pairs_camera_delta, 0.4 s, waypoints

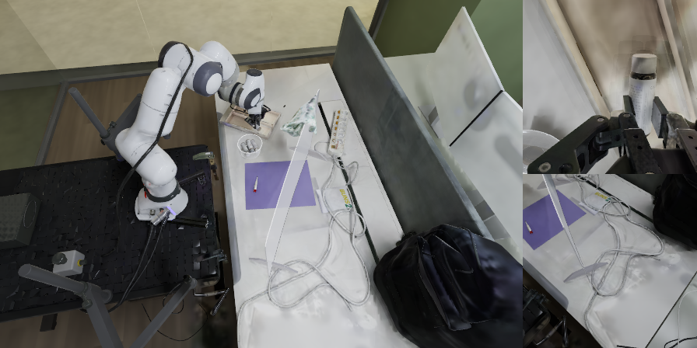R -28 -263 1512, 0 53 85, 74 -57 35, 22. Camera 1185, 0 -53 -85

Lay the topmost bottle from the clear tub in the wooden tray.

position x=+3 y=+3 z=+10 rotation rx=+0.2 ry=-0.9 rz=-0.7 grip=-22
